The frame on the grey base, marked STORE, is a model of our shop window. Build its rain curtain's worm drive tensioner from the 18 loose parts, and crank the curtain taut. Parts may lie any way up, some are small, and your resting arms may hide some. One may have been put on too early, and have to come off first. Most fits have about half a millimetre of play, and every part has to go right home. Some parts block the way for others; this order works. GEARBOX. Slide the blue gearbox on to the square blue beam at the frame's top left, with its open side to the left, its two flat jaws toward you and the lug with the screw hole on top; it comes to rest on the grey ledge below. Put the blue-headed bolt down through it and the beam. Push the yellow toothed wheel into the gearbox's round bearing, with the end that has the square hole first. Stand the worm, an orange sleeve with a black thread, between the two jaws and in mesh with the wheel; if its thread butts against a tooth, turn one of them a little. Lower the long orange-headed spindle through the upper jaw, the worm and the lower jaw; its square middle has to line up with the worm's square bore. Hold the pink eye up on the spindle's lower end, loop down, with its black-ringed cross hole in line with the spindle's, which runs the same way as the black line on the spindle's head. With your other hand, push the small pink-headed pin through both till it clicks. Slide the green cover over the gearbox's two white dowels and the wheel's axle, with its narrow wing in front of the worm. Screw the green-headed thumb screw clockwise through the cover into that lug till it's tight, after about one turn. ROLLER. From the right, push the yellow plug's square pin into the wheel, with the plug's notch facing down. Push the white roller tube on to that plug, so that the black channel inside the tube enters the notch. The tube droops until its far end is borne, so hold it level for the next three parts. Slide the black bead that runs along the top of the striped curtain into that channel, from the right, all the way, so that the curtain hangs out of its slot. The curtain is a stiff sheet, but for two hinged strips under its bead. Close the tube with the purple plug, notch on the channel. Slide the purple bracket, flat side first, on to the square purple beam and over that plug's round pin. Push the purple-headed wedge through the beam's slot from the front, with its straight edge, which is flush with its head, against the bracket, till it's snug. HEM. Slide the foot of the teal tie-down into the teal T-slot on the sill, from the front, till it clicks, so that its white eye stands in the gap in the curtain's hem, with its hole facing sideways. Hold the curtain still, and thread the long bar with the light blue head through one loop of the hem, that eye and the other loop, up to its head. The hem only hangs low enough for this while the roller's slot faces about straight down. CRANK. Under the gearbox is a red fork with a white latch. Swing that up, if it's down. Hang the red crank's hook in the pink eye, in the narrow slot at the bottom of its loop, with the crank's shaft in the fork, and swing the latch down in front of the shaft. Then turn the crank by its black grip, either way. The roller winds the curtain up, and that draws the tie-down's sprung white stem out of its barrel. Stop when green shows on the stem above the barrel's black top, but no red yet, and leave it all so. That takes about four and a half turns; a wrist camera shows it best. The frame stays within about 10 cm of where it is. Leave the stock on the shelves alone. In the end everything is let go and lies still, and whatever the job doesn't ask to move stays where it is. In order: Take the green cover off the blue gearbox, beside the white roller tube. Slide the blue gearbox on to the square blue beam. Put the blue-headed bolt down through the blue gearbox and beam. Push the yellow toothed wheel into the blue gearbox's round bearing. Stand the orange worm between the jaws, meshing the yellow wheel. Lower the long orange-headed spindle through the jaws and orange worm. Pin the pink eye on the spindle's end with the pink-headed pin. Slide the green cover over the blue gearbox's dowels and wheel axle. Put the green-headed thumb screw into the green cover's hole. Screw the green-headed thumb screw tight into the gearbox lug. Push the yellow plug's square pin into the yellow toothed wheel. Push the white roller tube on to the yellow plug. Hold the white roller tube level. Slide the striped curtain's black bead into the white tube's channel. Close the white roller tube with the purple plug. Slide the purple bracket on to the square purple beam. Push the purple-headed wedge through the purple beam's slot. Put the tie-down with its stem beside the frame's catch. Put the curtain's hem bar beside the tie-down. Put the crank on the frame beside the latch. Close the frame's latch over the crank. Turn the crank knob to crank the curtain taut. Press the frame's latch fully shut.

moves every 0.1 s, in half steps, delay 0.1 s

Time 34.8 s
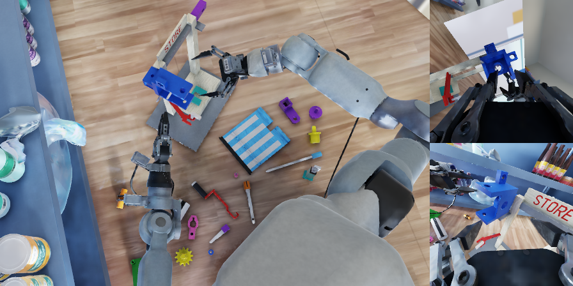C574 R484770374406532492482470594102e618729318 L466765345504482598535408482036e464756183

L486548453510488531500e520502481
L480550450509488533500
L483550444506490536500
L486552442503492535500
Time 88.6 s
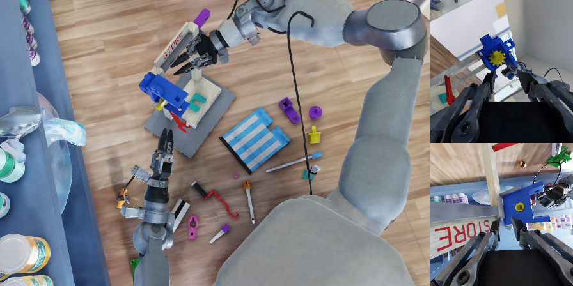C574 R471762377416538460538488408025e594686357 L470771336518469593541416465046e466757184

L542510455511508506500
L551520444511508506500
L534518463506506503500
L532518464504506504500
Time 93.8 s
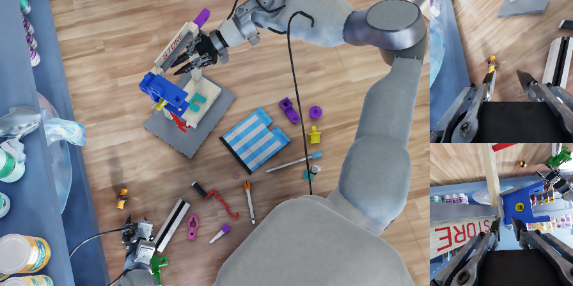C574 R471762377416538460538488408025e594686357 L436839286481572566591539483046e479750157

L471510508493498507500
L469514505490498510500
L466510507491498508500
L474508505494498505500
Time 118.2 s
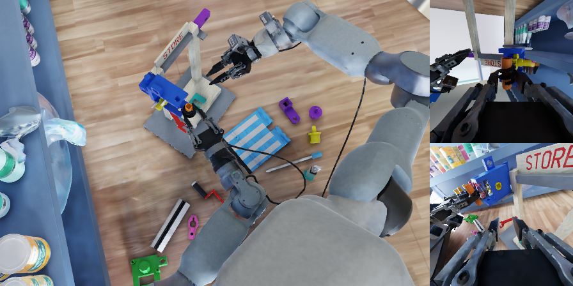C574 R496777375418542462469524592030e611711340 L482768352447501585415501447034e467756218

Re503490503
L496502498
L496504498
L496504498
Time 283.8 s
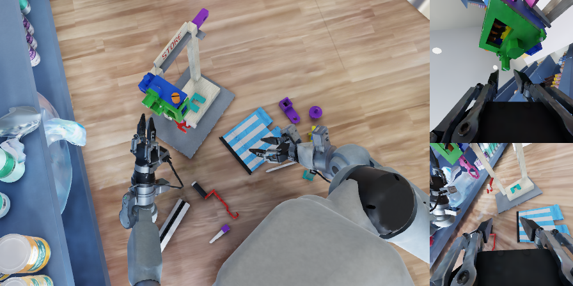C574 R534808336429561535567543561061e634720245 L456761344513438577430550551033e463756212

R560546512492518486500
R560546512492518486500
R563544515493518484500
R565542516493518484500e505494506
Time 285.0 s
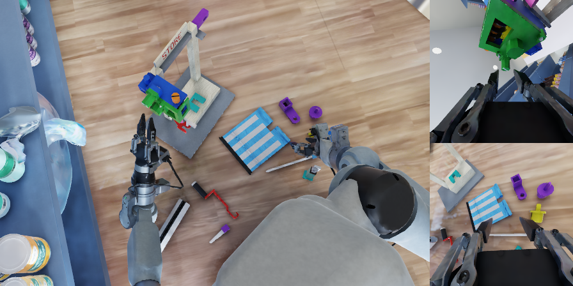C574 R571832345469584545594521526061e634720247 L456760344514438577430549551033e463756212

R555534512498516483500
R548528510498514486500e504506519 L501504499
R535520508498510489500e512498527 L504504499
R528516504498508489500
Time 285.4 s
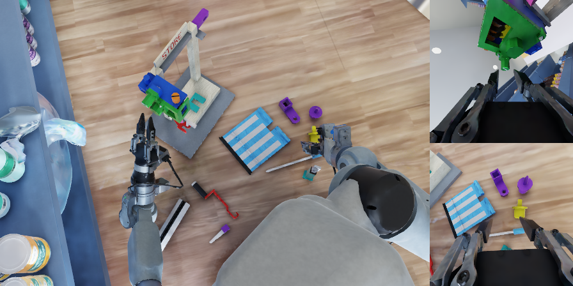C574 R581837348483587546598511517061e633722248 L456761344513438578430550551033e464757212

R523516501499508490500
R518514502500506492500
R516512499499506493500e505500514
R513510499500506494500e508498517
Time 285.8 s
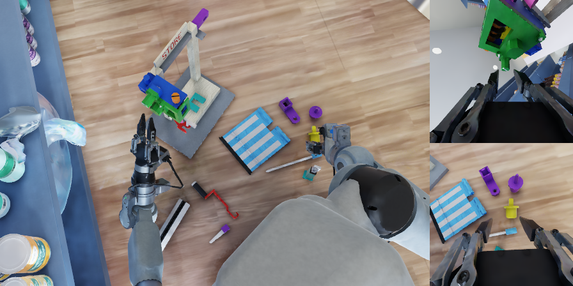C574 R586840348491588546599505511061e633723250 L456761344513438578430550551033e464757212

R511508500500502494500
R514510498497504494500
R513508502499504493500
R508504503
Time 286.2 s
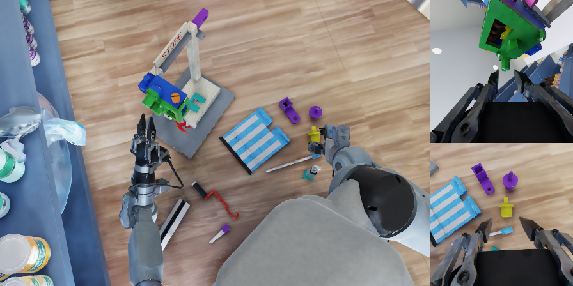C574 R588841348496589546600500509061e634723252 L456761344513438577430550551033e464757212

R501504499
hold
Re504496507
Re504496507
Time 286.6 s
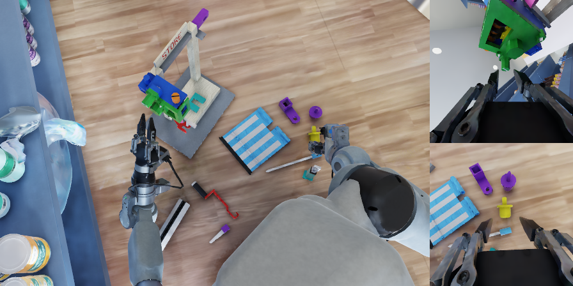C574 R588842348496589546600500508061e634723252 L456761344513438577430550551033e464757212

hold
hold
hold
R496506501500504486489
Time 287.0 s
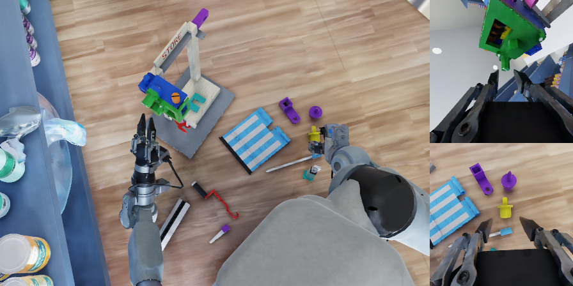C574 R588842348496589546600500509061e632725253 L456761344513438578430550551033e464757212

R489508502502508470489
R463508504504508469491
R459508506504506469500e454564532
R467510506504506469500e455560545
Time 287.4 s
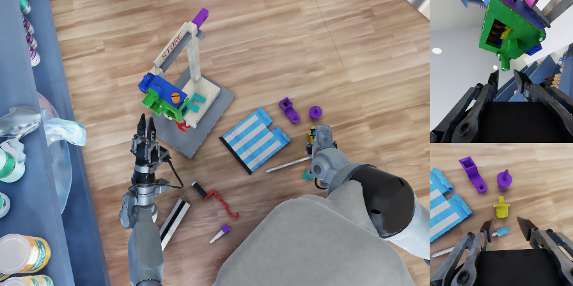C574 R588844348521586547597475502051e625734254 L456761344513438578430550551033e464757212

R471512508502506468500
R479514506502508468500
R481514506502508468500e439556546
R495520513501504480500e473528550
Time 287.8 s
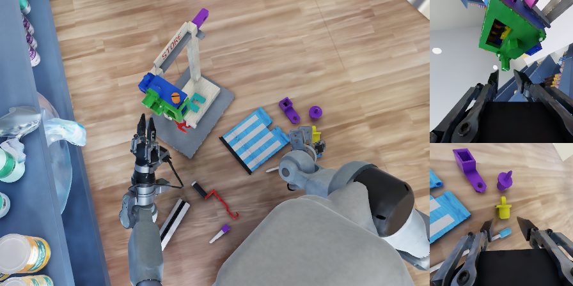C574 R585846349544577546588452495051e615744261 L456761344513438578430550551033e464757212

R502524520
R515522519
R512520513
R508516514e508498526
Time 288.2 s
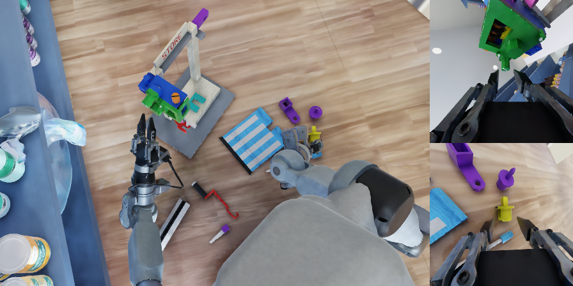C574 R587850352546576546586450496051e613747267 L456761344513438578430550551033e464757212

R505508509e509496524
R504506510
R504510507
R504512510
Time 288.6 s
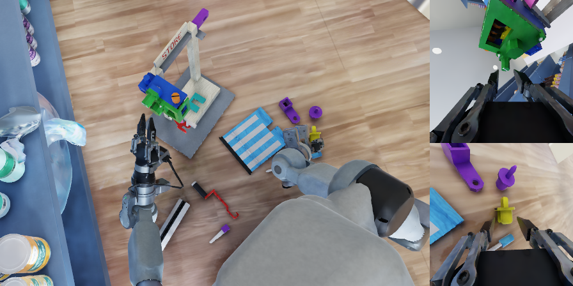C574 R588852353546576546586450496051e614747269 L456761344513438578430550551033e464757212

R504510510
R503508509
R501504507
R500500506
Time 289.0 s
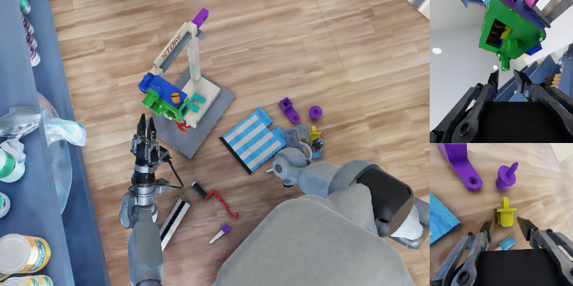C574 R589854354546576546586450496051e613747270 L456761344513438578430550551033e464757212

R498498504
R498500504
R498500504
R498498504
R497498503
hold
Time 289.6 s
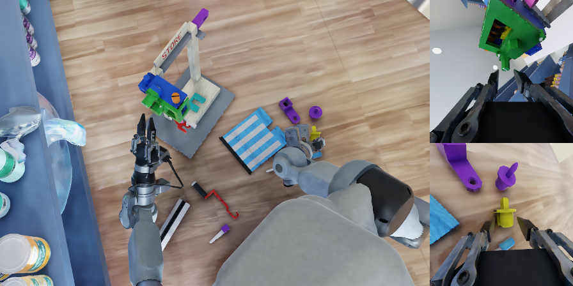C574 R589854354546576546586450496051e613747271 L456761344513438578430550551033e464757212

hold
R499500501500500500460
R500500500500500500460
R500500500500500500460
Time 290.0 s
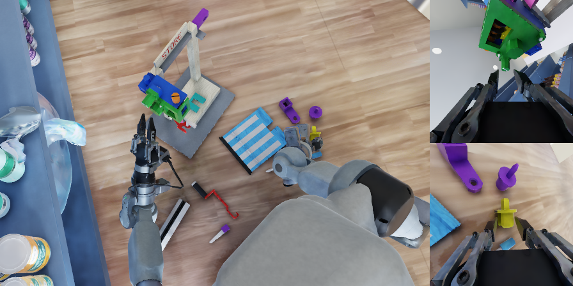C574 R589854354546576547587450496034e613747271 L456761344513438578430550551033e464757212

R501500499500500500467
R501500499500500500466
R501500499500500500466
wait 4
R500486500 L513502496489500491500
R500470500 L526504492479498481500
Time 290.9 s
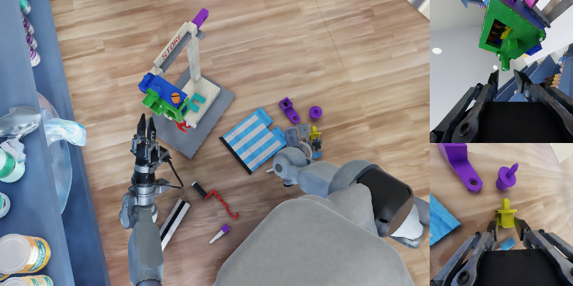C574 R589853354546576546587450496034e614747270 L456761344510441580431553549033e465757208

R500460503 L543500482477500475500
R500460503 L549494485477502475500
R497464506510488496490 L546490484478502477500
R493466507522478491490 L543490484478502477500
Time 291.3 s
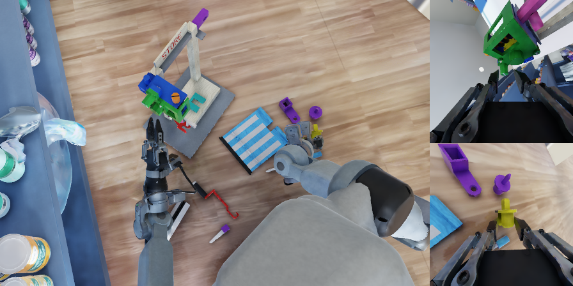C574 R588845356545574550586449497034e617745269 L462763342500456590441572536033e466758193

R483470499523472489490 L543494484478502477500
R476470498522472491490 L541494486478500477500
R469464508524472491490 L541494486477500475500
R463462507523472489490 L543494484478500474500
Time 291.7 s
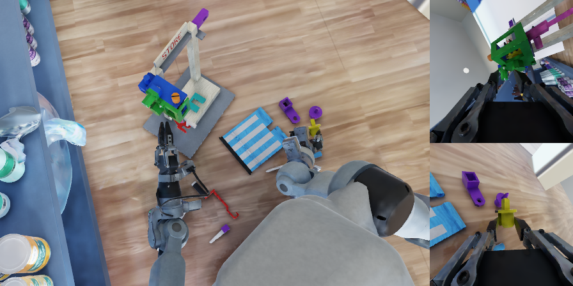C574 R584838357538559571582443503034e621741269 L469765340494473596454586521033e468757181

R454460510523472489490e502498493 L541494486477500475500
R451456513523472489490e498500489 L541496486477500475500
R447460511522474491490 L527490491489502486500
R447460514522476491490 L514490495
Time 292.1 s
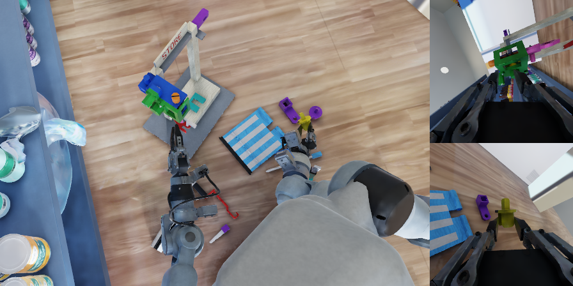C574 R574829360526544586577437509034e622741269 L476764337491488599468594508033e470756175

R461472512513484493490
R460470513513484493490e492506491
R450460517517480492490e490508490
R459470511514484495490
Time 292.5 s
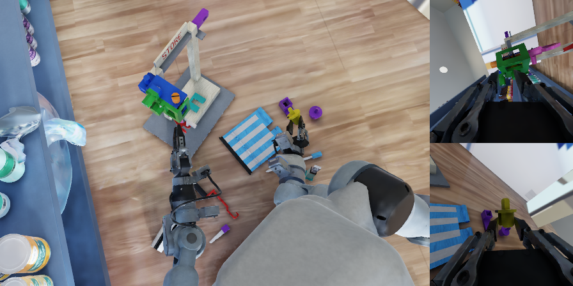C574 R564821363515532594572431512034e621741270 L476764337491488599468594508033e470756174

R457470516514484495490
R447460520517482492490
R448462518517484492490e489510500
R447464517516482493490e487510495
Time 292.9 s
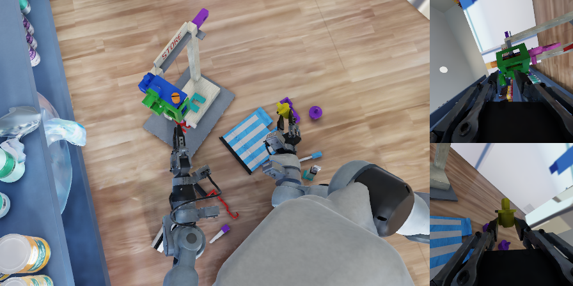C574 R554813367504520598567427512034e620742272 L476764337491488599468594509033e470755174

R447466517516482493490
R450462520516484493490
R446462518516482493490
R440460518519482494490
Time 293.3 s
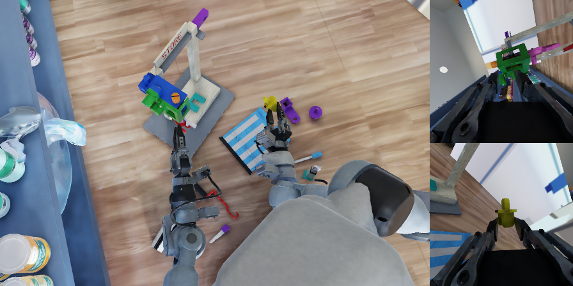C574 R544806370492510599562423512034e619744274 L476764337491488599468594509033e470755174

R443462518519482494490e487510512
R441462517516482493490e488508511
R446464518516482493490
R444460519519482494490
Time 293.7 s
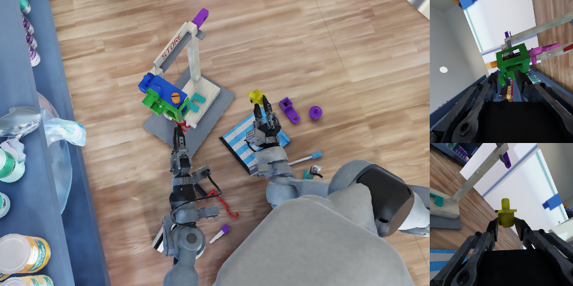C574 R532798373479498598557418511034e617745278 L476764337491488599468594509033e470755174

R440462518519482494490
R436464516517482492490
R441466517516482493490
R443464515516482493490
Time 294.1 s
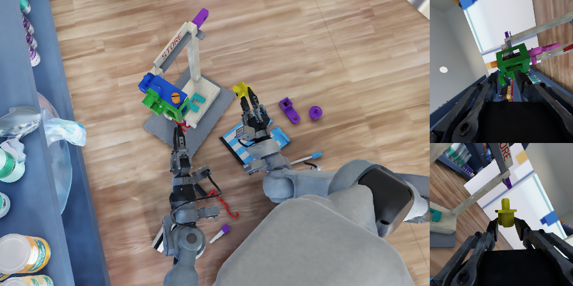C574 R520791376466488593552415508034e616745285 L476764337491488599468594509033e470755174

R440462515519480494490
R444466514517482495490
R446468515517482492490
R440466512519478491490
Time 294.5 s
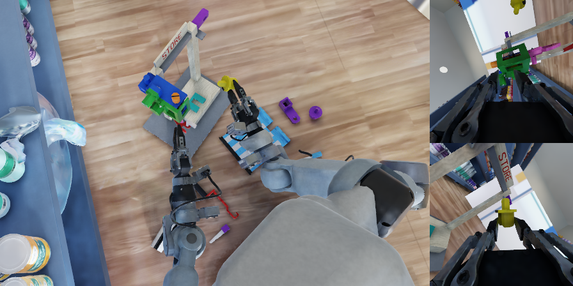C574 R509784378453479586547412504034e614745293 L476764337491488599468594509033e470755174

R450470511516482493490
R449470510519482494490e486500532
R439468508523478492490e483498538
R460474513516484493490
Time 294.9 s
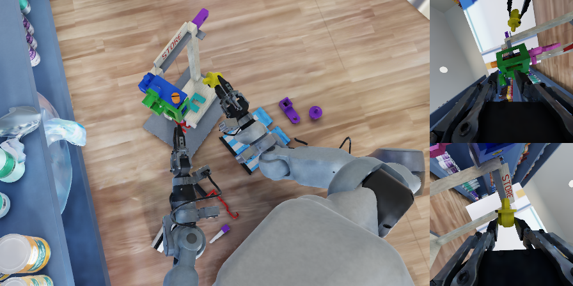C574 R498778379440471574542409498034e612744301 L476764337491488599468594509033e470755174

R459476511516484493490
R448474503520478492490
R462478506514484495490
R470482506516484493490
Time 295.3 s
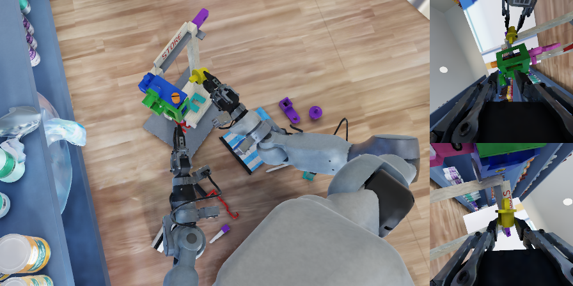C574 R490773381430466563538408493034e610742308 L476764337491488599468594509033e470755174

R463486496517480492490
R470484506516484493490
R474486502514486495490
R476490498514486495490
